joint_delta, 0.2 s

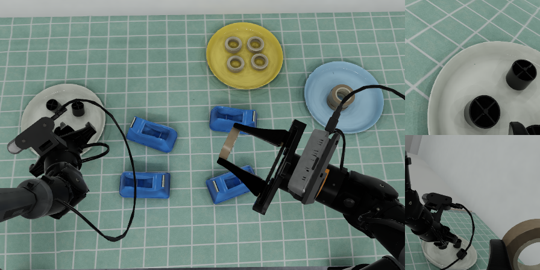R joints 24 58 -21 -56 -48 22, 197 -69 285, 46 89 3, 83 -44 33, 50. L joints -30 93 -22 -69 -43 7, 312 267 59, 73 34 -60, 55 -81 21, 24. Camera -1 0 858, 35 -3 -93, -3 -100 3

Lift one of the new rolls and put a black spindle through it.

R500500500500500500494 L501491501502511506497
